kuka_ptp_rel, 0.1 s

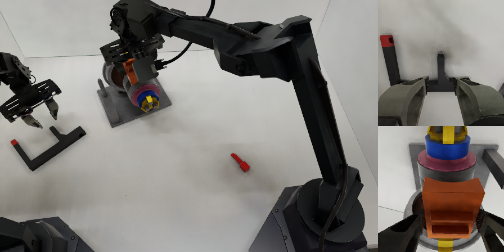R joints 41 36 -26 -8 66 -154, 448 66 198, 25 8 -96, -31 95 0, 58. L joints 8 23 18 0 48 -29, 392 343 80, -1 0 -100, 58 -82 -1, 37. Camera -119 -3 715, 56 -8 -83, -15 -99 -1

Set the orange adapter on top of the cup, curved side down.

R: PTP_REL {A1 -0.11, A2 0.05, A3 0.30, A4 0.02, A5 -0.35, A6 -0.05}
R: GRIP(16.4)
L: GRIP(36.5)
